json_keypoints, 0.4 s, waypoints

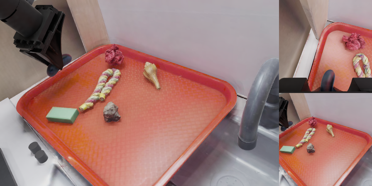R 249 132 69, 44 17 -88, 37 -93 1, 23. Camera 142 -394 341, 38 68 -63, 76 -62 -20
{"arm": {"points": [195.4, 112.4, 174.6, 240.8, 152.2, 68.7, 256.7, 112.6, 69.3]}}

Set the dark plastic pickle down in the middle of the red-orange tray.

{"arm": {"points": [193.6, 111.7, 182.5, 240.4, 150.3, 77.3, 254.3, 116.5, 77.5]}}
